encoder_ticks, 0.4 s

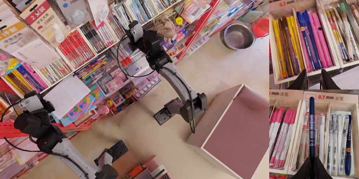R joints -4 78 69 -6 -10 -6, 449 -233 91, 96 10 -25, 12 -99 5, 7. L joints 15 78 77 -22 20 18, 424 287 96, 93 -10 -37, -17 -97 -17, 18. Camera 62 7 802, 18 -13 -98, -59 -81 0
1999,2936,2833,1984,1933,1985,7,2221,2933,2924,1796,2271,2257,18

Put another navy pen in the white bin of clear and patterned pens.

1955,3054,2937,2055,1957,2034,0,2221,2933,2924,1796,2271,2257,17
